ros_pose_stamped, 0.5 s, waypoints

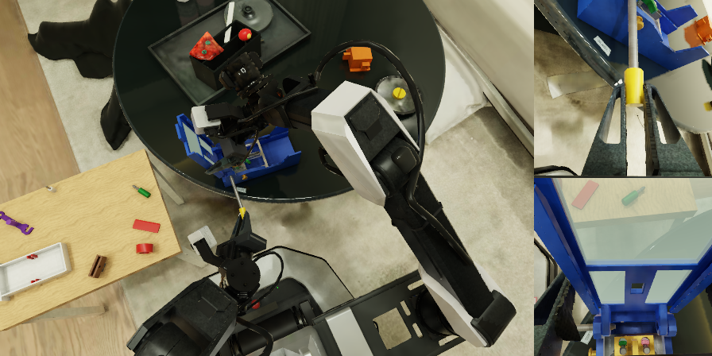R 463 -25 135, 6 82 -57, 100 -7 0, 84. L 321 -51 52, 84 -44 -32, -10 -71 70, 14. Camera 157 -33 742, 31 -13 -94, -39 -92 0
right_pose: {position: {x: 0.4633, y: -0.0249, z: 0.1355}, orientation: {x: -0.649, y: -0.602, z: -0.340, w: 0.317}}
right_gripper: {position: 0.0840}
left_pose: {position: {x: 0.3213, y: -0.0506, z: 0.0518}, orientation: {x: 0.799, y: 0.143, z: 0.463, w: 0.356}}
left_gripper: {position: 0.0137}

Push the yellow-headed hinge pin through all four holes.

right_pose: {position: {x: 0.4633, y: -0.0251, z: 0.1355}, orientation: {x: -0.650, y: -0.602, z: -0.340, w: 0.317}}
right_gripper: {position: 0.0705}
left_pose: {position: {x: 0.3281, y: -0.0487, z: 0.0610}, orientation: {x: 0.817, y: 0.148, z: 0.434, w: 0.350}}
left_gripper: {position: 0.0000}
